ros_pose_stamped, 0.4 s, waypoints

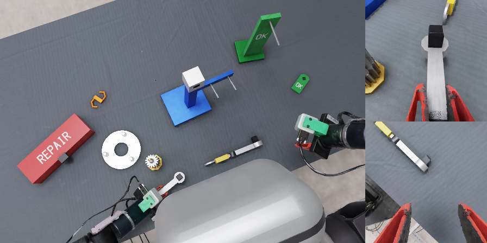R 183 -318 204, 28 26 -93, 69 -73 0, 41. L 197 107 44, 23 -82 -53, -96 -28 2, 18. Camera 204 34 919, 21 -9 -97, -39 -92 0
right_pose: {position: {x: 0.1828, y: -0.3184, z: 0.2043}, orientation: {x: -0.912, y: -0.362, z: -0.180, w: 0.069}}
right_gripper: {position: 0.0414}
left_pose: {position: {x: 0.1966, y: 0.1069, z: 0.0445}, orientation: {x: 0.704, y: -0.519, z: 0.382, w: 0.299}}
left_gripper: {position: 0.0179}

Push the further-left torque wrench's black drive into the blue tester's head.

right_pose: {position: {x: 0.1830, y: -0.3184, z: 0.2046}, orientation: {x: -0.912, y: -0.362, z: -0.180, w: 0.069}}
right_gripper: {position: 0.0417}
left_pose: {position: {x: 0.2482, y: 0.0615, z: 0.1346}, orientation: {x: 0.746, y: -0.444, z: 0.241, w: 0.434}}
left_gripper: {position: 0.0000}
